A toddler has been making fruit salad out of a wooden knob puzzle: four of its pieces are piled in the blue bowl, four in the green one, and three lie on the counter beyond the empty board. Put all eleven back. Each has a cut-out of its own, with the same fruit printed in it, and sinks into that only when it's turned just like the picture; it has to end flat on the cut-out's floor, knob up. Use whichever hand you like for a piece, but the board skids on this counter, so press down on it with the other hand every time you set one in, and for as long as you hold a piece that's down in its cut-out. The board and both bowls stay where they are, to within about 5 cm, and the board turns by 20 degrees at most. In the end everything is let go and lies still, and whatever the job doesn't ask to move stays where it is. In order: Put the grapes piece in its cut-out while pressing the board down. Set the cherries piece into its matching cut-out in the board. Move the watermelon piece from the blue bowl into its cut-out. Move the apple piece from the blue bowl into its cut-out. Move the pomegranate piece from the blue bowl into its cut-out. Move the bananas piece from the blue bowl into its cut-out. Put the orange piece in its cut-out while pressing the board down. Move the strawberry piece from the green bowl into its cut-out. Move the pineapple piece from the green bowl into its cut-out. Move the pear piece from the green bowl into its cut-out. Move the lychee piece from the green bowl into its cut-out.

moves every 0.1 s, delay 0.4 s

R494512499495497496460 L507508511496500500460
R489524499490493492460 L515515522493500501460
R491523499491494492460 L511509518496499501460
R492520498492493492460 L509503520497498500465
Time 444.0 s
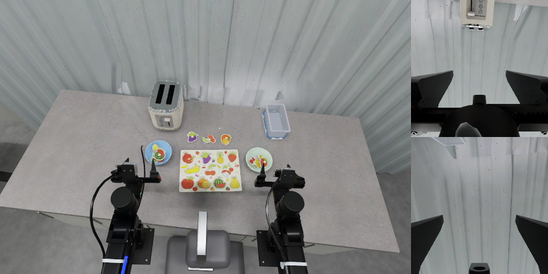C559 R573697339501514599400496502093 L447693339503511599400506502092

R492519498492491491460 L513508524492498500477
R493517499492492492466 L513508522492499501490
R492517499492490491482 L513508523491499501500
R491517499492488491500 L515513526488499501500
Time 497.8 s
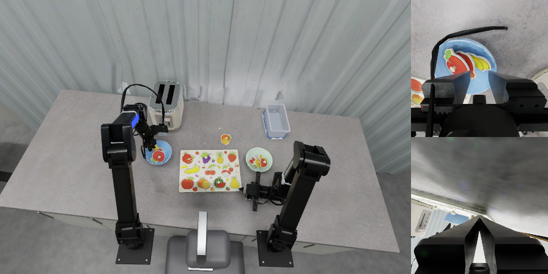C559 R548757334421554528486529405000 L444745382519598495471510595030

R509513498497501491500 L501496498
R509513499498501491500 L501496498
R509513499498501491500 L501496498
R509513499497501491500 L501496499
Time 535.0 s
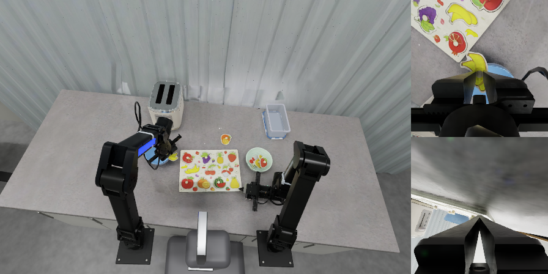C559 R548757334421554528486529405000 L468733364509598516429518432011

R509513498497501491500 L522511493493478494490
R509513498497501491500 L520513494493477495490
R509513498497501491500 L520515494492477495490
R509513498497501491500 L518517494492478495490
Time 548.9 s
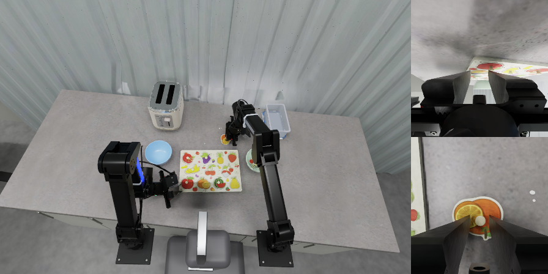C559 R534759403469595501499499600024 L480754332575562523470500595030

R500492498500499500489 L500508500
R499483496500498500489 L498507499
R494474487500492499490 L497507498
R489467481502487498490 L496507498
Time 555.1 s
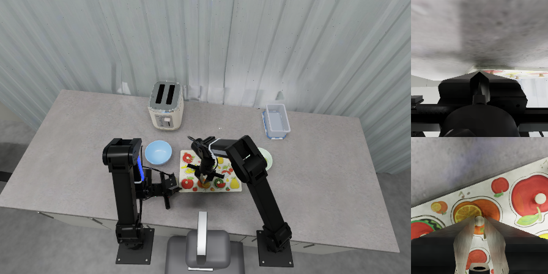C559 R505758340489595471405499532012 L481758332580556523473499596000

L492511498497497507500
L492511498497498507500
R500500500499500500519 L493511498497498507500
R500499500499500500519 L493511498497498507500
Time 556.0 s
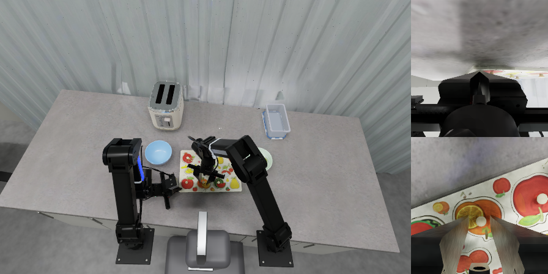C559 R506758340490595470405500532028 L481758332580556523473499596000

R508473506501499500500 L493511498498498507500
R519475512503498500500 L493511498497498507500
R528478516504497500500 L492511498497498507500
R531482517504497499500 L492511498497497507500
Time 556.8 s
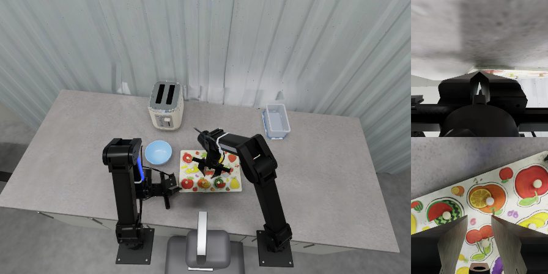C559 R513747344489596473405498531029 L481758332580556522473499596000

R522494512504496499500 L492511498497498507500
R527494512504495499500 L493511498498498507500
R537493517506495499500 L493511498498498507500
R525494513505496499500 L493511498498497507500
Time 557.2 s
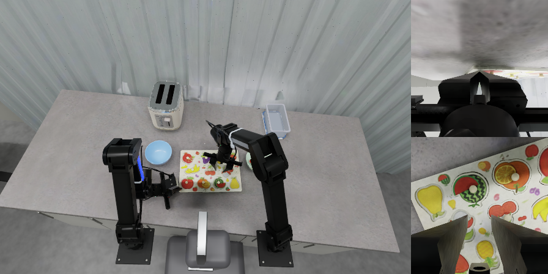C559 R525744350491597477404497527029 L481758332580556523473499596000

R522496513505496499500 L492511498498497507500
R526496515505495499500 L492511498497497507500
R536496519506496499500 L492511498497498507500
R525496513504497499500 L492511498497498507500
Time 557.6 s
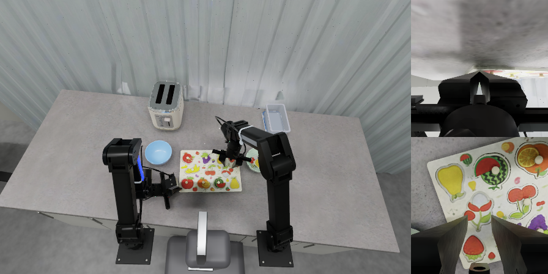C559 R535742355493598481403497522029 L481758332580556523473499596000

R522497513504496499500 L493511498497498507500
R526497515505495499500 L493511498497498507500
R535497519506495499500 L492511498497498507500
R524496515506497499500 L492511498497497507500
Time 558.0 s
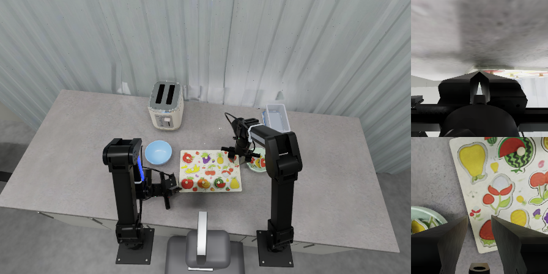C559 R546742360495599485402497519029 L481758332580556523473499596000

R522496515506496499500 L493511498497498507500
R526497517506495499500 L493511498497498507500
R535499520506495499500 L492511498497497507500
R524499515505497499500 L492511498498497507500
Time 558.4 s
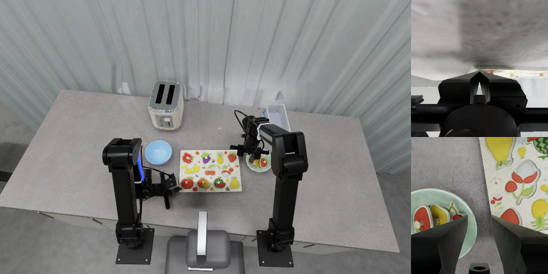C559 R556742364497599489401498514029 L481758332580556523473499596000

R519501513504497499500 L492511498498497507500
R517501512503497499500 L493511498497498507500
R521501513503497499500 L493511498497498507500
R518501512503498500500 L492511498497498507500
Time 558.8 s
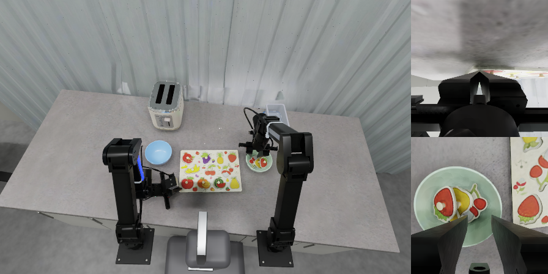C559 R566742369498600494401499510029 L481758332580556523473499596000

R513501510503498500500 L492511498497497507500
R507500508503498500500 L492511498497498507500
R506499507 L493511498497498507500
R506500507 L493511498497498507500
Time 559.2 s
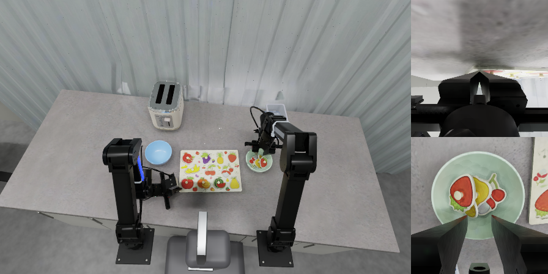C559 R573743372499600496400499507029 L481758332580556523473499596000

R508501507 L492511498498497507500
R507501507 L492511498498497507500
R507500507 L492511498498498507500
R506500507502499500500 L493511498497498507500
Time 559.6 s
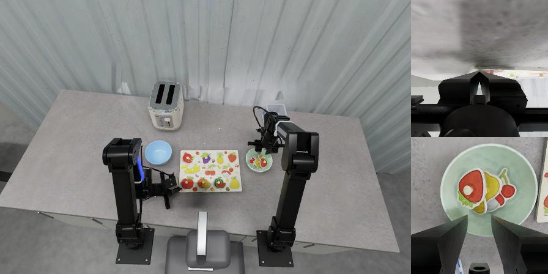C559 R576743373499600498400499505029 L481758332580556522473499596000

R504500506 L493511498497498507500
R501499505 L492511498497497507500
R500499505 L492511498497497507500
R500499505 L492511498497497507500
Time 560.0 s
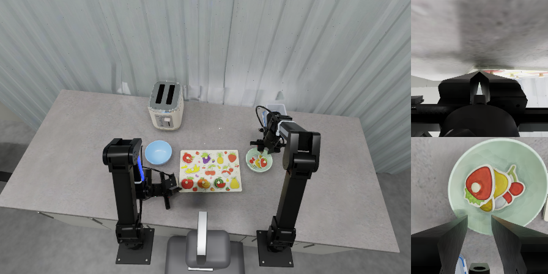C559 R579744374499600498400499505029 L481758332580556523473499596000

R500499505 L492511498497498507500
R500498504 L492511498497498507500
R500499503 L493511498497498507500
L493511498497498507500
L493511498497497507500
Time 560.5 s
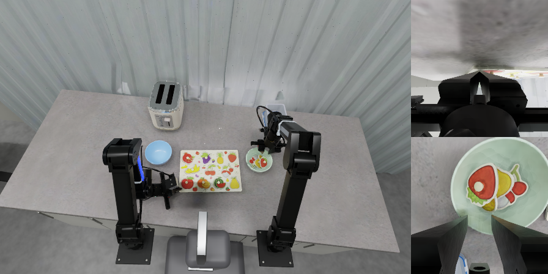C559 R580744375499600498400499505029 L481758332580556523473499596000

L492511498497497507500
L492511499498497507500
L492511498498498507500
R500500495500493503495 L492511498498498507500
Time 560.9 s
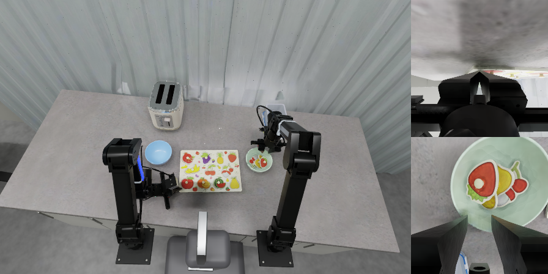C559 R580744375499600499400499504029 L481758332580556522473499596000

R500501490499486507495 L493511498497498507500
R500501487498481510500 L493511498497498507500
R499499487499480511500 L492511498497497507500
R498499487499479511500 L492511498497497507500
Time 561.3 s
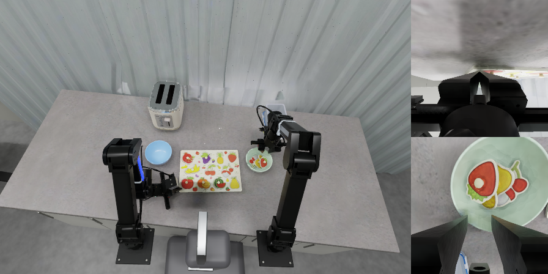C559 R580744375499600500400499503029 L481758332580556523473499596000

R498500487500479512500 L492511498497497507500
R497501487501479512500 L492511498497498507500
R497503487501480512500 L493511498498498507500
R495505487501480513500 L493511498497498507500
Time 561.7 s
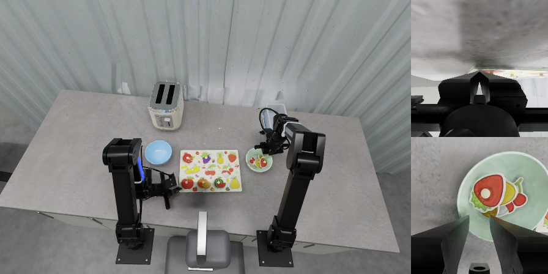C559 R581745372489599497402489483025 L481758332580556523473499596000

R494507488501480513500 L492511498498497507500
R494505491501487509500 L492511498498497507500
R493504494500493506500 L492511498497497507500
R493505496500497504500 L493511498497498507500
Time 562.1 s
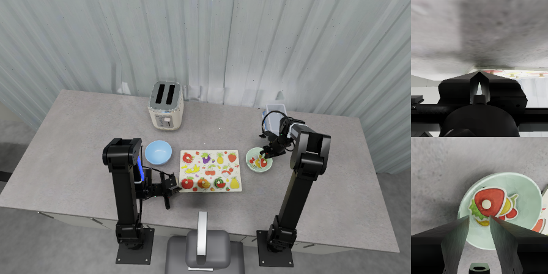C559 R582745369477597495411477460025 L481758332580556522473499596000

R493507496500497504500 L493511498497498507500
R493508496500498504500 L492511498497498507500
R492508496500498504500 L492511498497497507500
R493506497499499503500 L492511498497498507500
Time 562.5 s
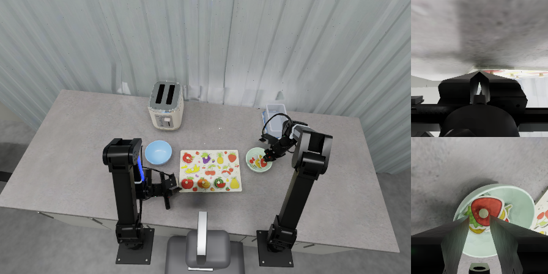C559 R581747366471595492420471447025 L481758332580556523473499596000

R495503497 L493511498497498507500
R495501497 L493511498497498507500
R496500498 L492511498497497507500
R496500498 L492511498497497507500
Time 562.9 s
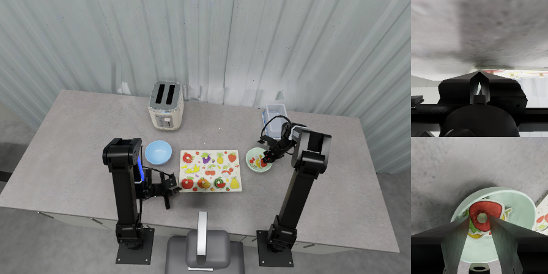C559 R581750366469595492422470445025 L481758332580556523473499596000

R496500498 L492511498498497507500
R496500498 L492511498498498507500
R497500498 L493511498497498507500
R498500498 L493511498497498507500
R499500498 L492511498497497507500
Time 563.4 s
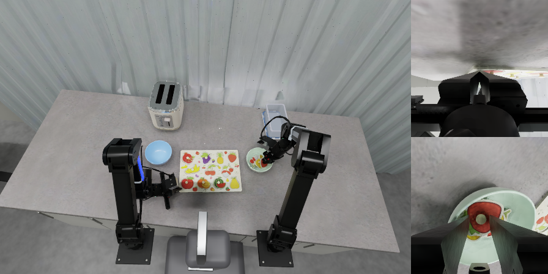C559 R580751366469595492422469445025 L481758332580556523473499596000

L492511498497497507500
L492511498497497507500
L492511498497498507500
L492511498497498507500
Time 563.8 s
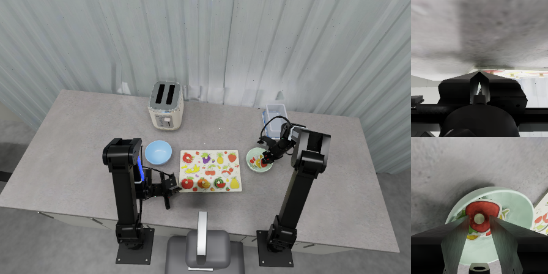C559 R579751365468594491423468445025 L481758332580556523473499596000

R500500500500500500475 L493511498497498507500
R500500500500500500475 L493511498498498507500
R500500501500500500487 L492511498498497507500
R500500501500500500489 L492511498498497507500
R500499501500500500489 L492511498497497507500
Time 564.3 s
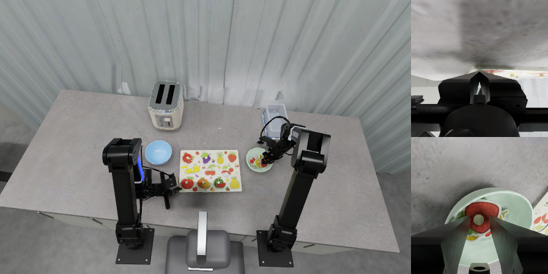C559 R579751365467594491423468445019 L481758332580556522473499596000

R500500501500500500489 L493511498497498507500
L493511498497498507500
L493511498497497507500
R500491501 L492511498497497507500
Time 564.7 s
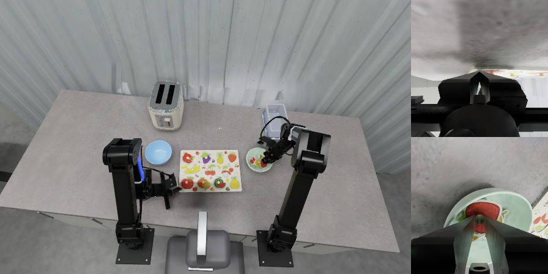C559 R579751365467594491423468445012 L481758332580556523473499596000

R499483501 L492511498497497507500
R495467502501499498490 L492511498497498507500
R492456504501498496490 L492511498497498507500
R481451507500495490490 L492511498497498507500
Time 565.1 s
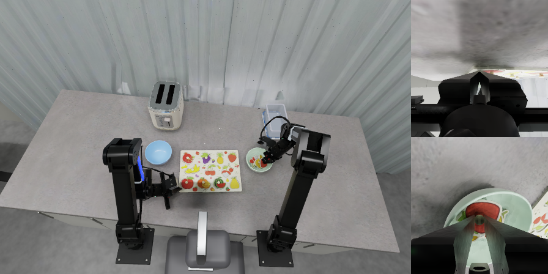C559 R579751365467594490423467446012 L481758332580556523473499596000

R474452508498493485490 L493511498497498507500
R468467508498493484490 L493511498497498507500
R467481507498494486490 L492511498498498507500
R471490508497496487490 L492511498498497507500
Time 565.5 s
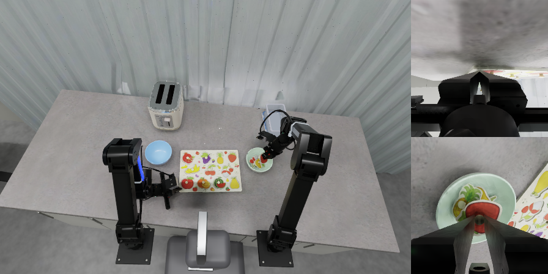C559 R577739367470595491424470443012 L481758332580556523473499596000

R484495505498498491490 L493511498498498507500
R484506504498498491490 L493511498497498507500
R481513507498497489490 L492511498497497506500
R472518510498495487490 L492511498497497507500
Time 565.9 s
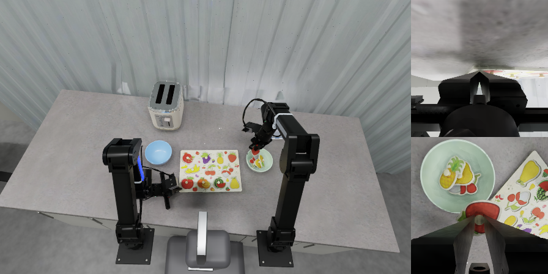C559 R563727371487598488427482434012 L481758332580556523473499596000

R481511506499497491490 L493511498497498507500
R489516504499498491490 L493511498497498507500
R492523506499498489490 L492511498497497507500
R484531506498495488490 L492511498497497507500
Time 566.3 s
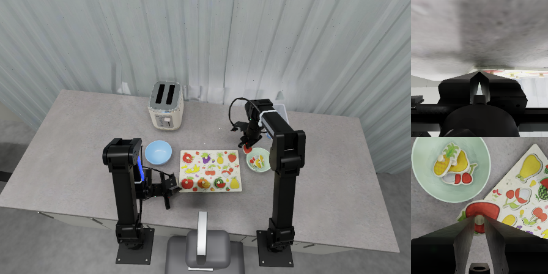C559 R554730373499599485429488430012 L481758332580556523473499596000

R488520503499496491490 L492511498497497507500
R495518502499498492490 L492511498497498507500
R501518504500499492490 L492511498497498507500
R499522502499498493490 L493511498497498507500
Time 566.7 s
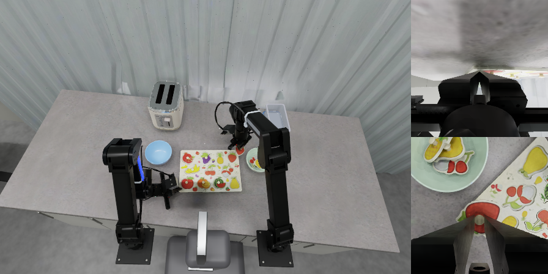C559 R547738375510598482433494426012 L481758332580556523473499596000

R497518502500498494490 L493511498498498507500
R499514504501499495490 L492511498498497507500
R501508503501500496490 L492511498498497507500
R502507502501500497490 L492511498497497507500
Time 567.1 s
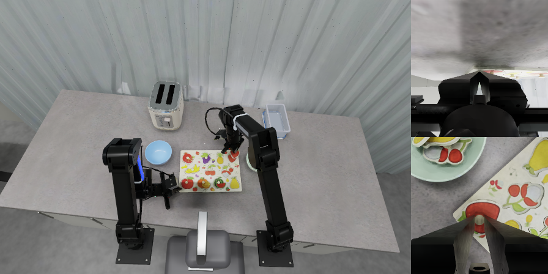C559 R543746375519596481436497423012 L481758332580556522473499596000

R502506502501500497490 L493511498497498507500
R501508502 L493511498497498507500
R502509502 L492511498497498507500
R502508502 L492511498497497507500
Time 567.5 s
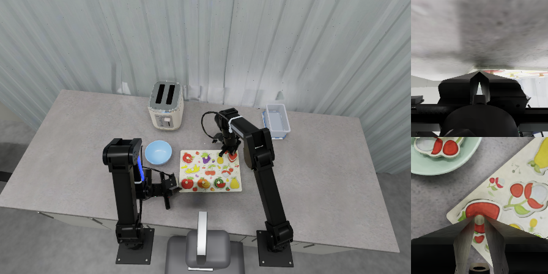C559 R542751375523595480438498422012 L481758332580556523473499596000

R502507502 L493511498497498507500
R502505501 L493511498497498507500
R503503500 L492511498497497507500
R503502500 L492511498498497507500
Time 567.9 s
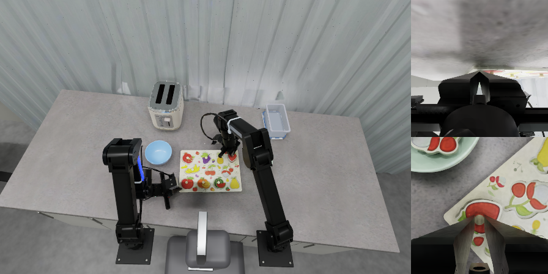C559 R541754375523595480438499421012 L481758332580556523473499596000

R504501500 L492511498498497507500
R504501500 L492511498497498507500
R504501500 L493511498497498506500
R503501500 L493511498497498507500
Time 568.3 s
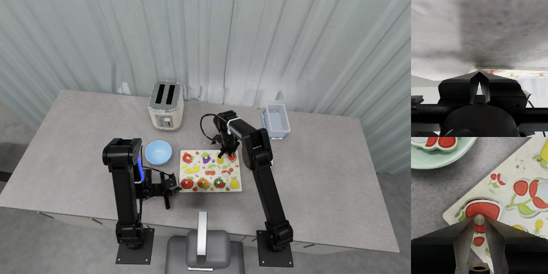C559 R541755375523595481438499421012 L481758332580556523473499596000

L493511498497498507500
L492511498497497507500
L492511498497497507500
R500501500499499499490 L492511498498497507500
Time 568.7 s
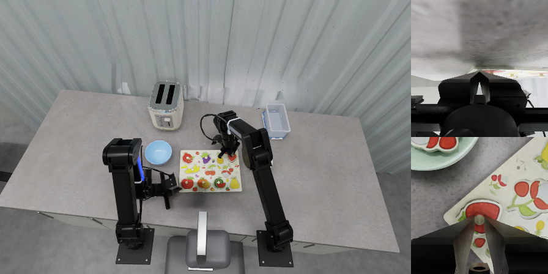C559 R542755375524595481438500421012 L481758332580556523473499596000

R500503500 L492511498498498507500
R500503500 L493511498497498507500
R499502501 L493511498497498507500
R499503501 L492511498497498507500
R499505502501498501490 L492511498497497507500
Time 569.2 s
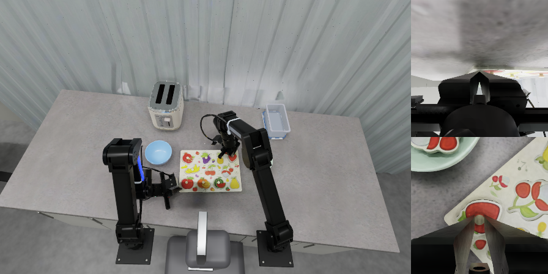C559 R542756375525595481438500422012 L481758332580556523473499596000

R499504502 L493511498497498507500
R499504501 L493511498497498507500
R499503501 L492511498497497507500
R499503501 L492511498498497507500
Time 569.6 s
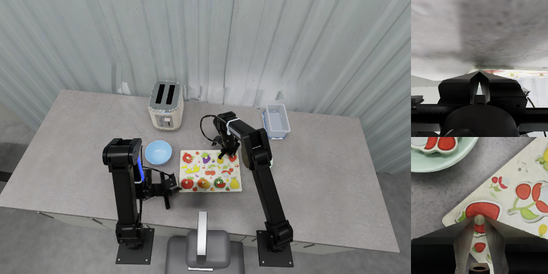C559 R542756375526595480438500422012 L481758332580556523473499596000

R499504501 L492511498498497507500
R499504501 L492511498497498507500
R499503501 L493511498497498507500
R499503501 L493511498497498507500
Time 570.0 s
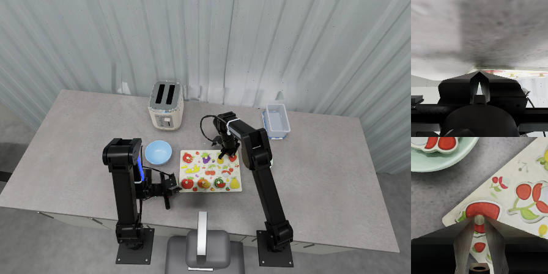C559 R542757375525595480439500421012 L481758332580556523473499596000

R499503501 L492511498497497507500
R499503501 L492511498497497507500
R499503503 L492511498497498507500
R498503505 L492511498497498507500
